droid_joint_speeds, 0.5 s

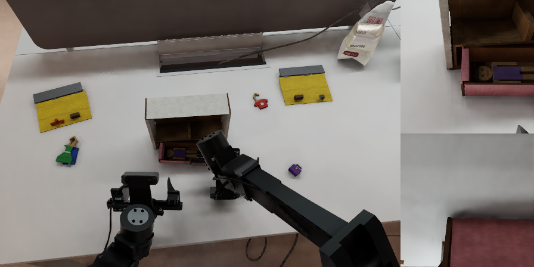R joints 31 127 94 -23 22 -149, 499 -78 33, 62 -6 -78, 11 99 1, 9. L joints -31 106 41 42 -26 -8, 421 115 71, 92 -10 -38, -11 -99 -1, 87. Camera 155 7 756, 50 -3 -87, -8 -100 0

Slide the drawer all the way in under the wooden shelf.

[-0.03, 0.07, 0.16, -0.19, -0.08, 0.02, 1.00, 0.00, 0.00, 0.00, 0.00, 0.00, 0.00, 0.00]
